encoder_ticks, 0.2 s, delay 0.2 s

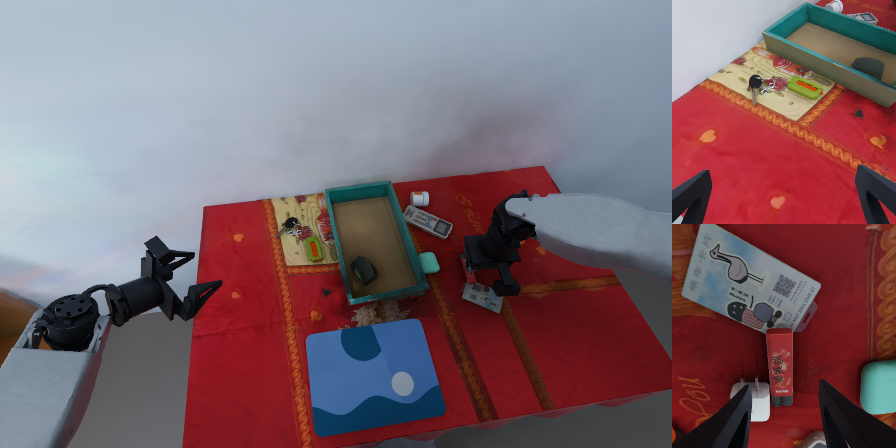R joints -56 -65 90 102 46 37 55, 466 -315 66, 0 1 -100, 8 100 1, 41. L joints -19 39 7 -113 17 25 47, 478 278 188, 55 -67 -50, -77 -63 1, 89. Torso joints -249. Base. Head -8 56. Camera 171 53 775, 54 -7 -84, -13 -99 -1
1415,1309,3069,3212,2567,2471,2674,41,1835,2488,2127,766,2244,2333,2586,89,-249,0,0,2048,1955,2685

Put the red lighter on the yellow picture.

1418,1310,3069,3210,2571,2470,2668,43,1835,2488,2127,766,2244,2333,2586,89,-249,0,0,2048,1955,2685
